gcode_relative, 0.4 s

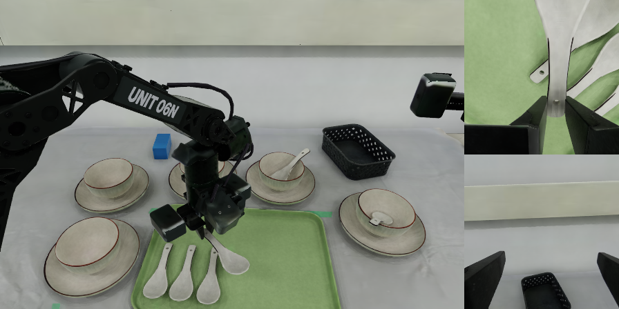R 382 -329 353, 100 -3 -2, -3 -100 -4, 83. L 298 85 76, -3 0 -100, -64 77 2, 16. Camera -104 24 552, 81 1 -59, 2 -100 0

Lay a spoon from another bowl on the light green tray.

T2 G91 G1 X-2.4 Y-45.4 Z-14.7 A2.2 B-5.1 C-30.1 S0.0
